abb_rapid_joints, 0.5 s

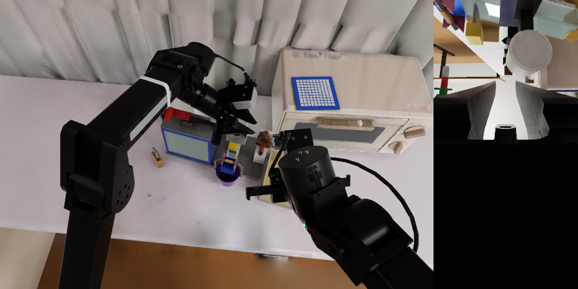R joints 32 64 54 -38 16 17, 292 -113 270, 68 11 -73, -17 99 -1, 12. L joints -22 134 119 -59 53 73, 430 -52 207, -13 -82 -56, 99 -15 -1, 26. Camera 38 2 822, 48 3 -87, 6 -100 0
T_ROB_R: MoveAbsJ [32.1,64.2,54.3,-37.7,15.7,16.9], vmax, fine, tool0;
T_ROB_R: g_MoveTo 12.3;
T_ROB_L: MoveAbsJ [-22.2,134.1,119.0,-58.9,53.0,72.6], vmax, fine, tool0;
T_ROB_L: g_MoveTo 25.6;

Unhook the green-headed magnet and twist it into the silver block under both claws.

T_ROB_R: MoveAbsJ [24.1,88.1,75.6,-33.1,-4.4,-4.6], vmax, fine, tool0;
T_ROB_R: g_MoveTo 0.0;
T_ROB_L: MoveAbsJ [-16.1,102.1,86.7,-44.3,38.2,53.3], vmax, fine, tool0;
